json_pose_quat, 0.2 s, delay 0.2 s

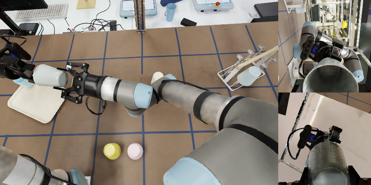R 446 275 357, 26 97 0, -88 24 -42, 62. L 459 330 358, -26 -97 0, 0 0 100, 87. Camera 181 -22 795, 42 4 -91, -2 -100 -5
{"right": {"position": [0.446, 0.275, 0.357], "rotation": [0.642, -0.541, 0.454, 0.299], "gripper": 0.062}, "left": {"position": [0.459, 0.330, 0.358], "rotation": [0.702, 0.700, -0.091, -0.091], "gripper": 0.087}}

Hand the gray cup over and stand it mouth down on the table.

{"right": {"position": [0.441, 0.257, 0.369], "gripper": 0.021}, "left": {"position": [0.464, 0.348, 0.369], "gripper": 0.088}}
